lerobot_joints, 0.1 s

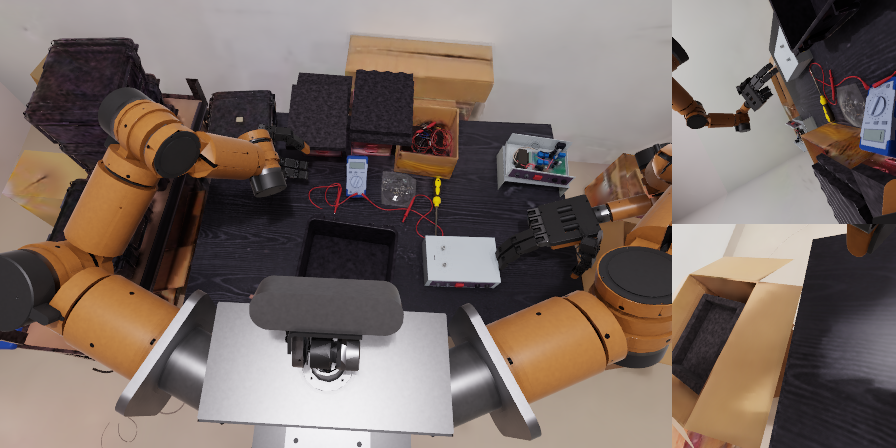R joints -25 23 110 48 -142 -97 30, 272 -598 115, -42 -34 -84, -48 -71 52, 150, tips -94 -46 167, -184 -206 115, -158 -228 112, -37 -90 44, -18 -109 36. L joints -35 97 76 -84 -144 30 -152, 556 119 159, 19 -97 -17, -29 11 -95, 70, tips -97 70 152, -117 142 153, -93 161 152, -37 90 42, -18 109 35. Camera -141 -19 1194, 42 3 -91, 5 -100 -1
{"right_j1.pos": -25.1, "right_j2.pos": 23.5, "right_j3.pos": 110.1, "right_j4.pos": 47.8, "right_j5.pos": -142.2, "right_j6.pos": -96.9, "right_j7.pos": 30.3, "right_grip.pos": 100, "right_thumb_x.pos": -93.9, "right_thumb_y.pos": -46.2, "right_thumb_z.pos": 166.9, "right_index_x.pos": -183.8, "right_index_y.pos": -206.5, "right_index_z.pos": 115.2, "right_middle_x.pos": -158.0, "right_middle_y.pos": -228.1, "right_middle_z.pos": 112.3, "right_ring_x.pos": -36.6, "right_ring_y.pos": -90.0, "right_ring_z.pos": 43.9, "right_little_x.pos": -18.4, "right_little_y.pos": -108.8, "right_little_z.pos": 36.2, "left_j1.pos": -35.3, "left_j2.pos": 96.6, "left_j3.pos": 76.2, "left_j4.pos": -83.8, "left_j5.pos": -143.7, "left_j6.pos": 30.1, "left_j7.pos": -151.5, "left_grip.pos": 46, "left_thumb_x.pos": -97.4, "left_thumb_y.pos": 70.4, "left_thumb_z.pos": 152.2, "left_index_x.pos": -116.7, "left_index_y.pos": 141.9, "left_index_z.pos": 153.4, "left_middle_x.pos": -92.6, "left_middle_y.pos": 161.3, "left_middle_z.pos": 151.8, "left_ring_x.pos": -36.9, "left_ring_y.pos": 90.5, "left_ring_z.pos": 42.4, "left_little_x.pos": -18.2, "left_little_y.pos": 109.1, "left_little_z.pos": 35.4}

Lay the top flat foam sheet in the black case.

{"right_j1.pos": -25.1, "right_j2.pos": 23.5, "right_j3.pos": 110.1, "right_j4.pos": 47.8, "right_j5.pos": -142.2, "right_j6.pos": -96.9, "right_j7.pos": 30.3, "right_grip.pos": 100, "right_thumb_x.pos": -93.7, "right_thumb_y.pos": -46.6, "right_thumb_z.pos": 166.7, "right_index_x.pos": -184.0, "right_index_y.pos": -206.6, "right_index_z.pos": 115.1, "right_middle_x.pos": -157.6, "right_middle_y.pos": -227.4, "right_middle_z.pos": 111.7, "right_ring_x.pos": -36.9, "right_ring_y.pos": -90.2, "right_ring_z.pos": 43.4, "right_little_x.pos": -18.4, "right_little_y.pos": -108.8, "right_little_z.pos": 36.4, "left_j1.pos": -33.8, "left_j2.pos": 95.7, "left_j3.pos": 75.5, "left_j4.pos": -80.8, "left_j5.pos": -143.3, "left_j6.pos": 32.0, "left_j7.pos": -150.5, "left_grip.pos": 42, "left_thumb_x.pos": -97.4, "left_thumb_y.pos": 70.8, "left_thumb_z.pos": 151.9, "left_index_x.pos": -113.2, "left_index_y.pos": 137.9, "left_index_z.pos": 153.6, "left_middle_x.pos": -89.8, "left_middle_y.pos": 157.7, "left_middle_z.pos": 152.0, "left_ring_x.pos": -37.2, "left_ring_y.pos": 90.7, "left_ring_z.pos": 42.1, "left_little_x.pos": -18.2, "left_little_y.pos": 109.1, "left_little_z.pos": 35.5}
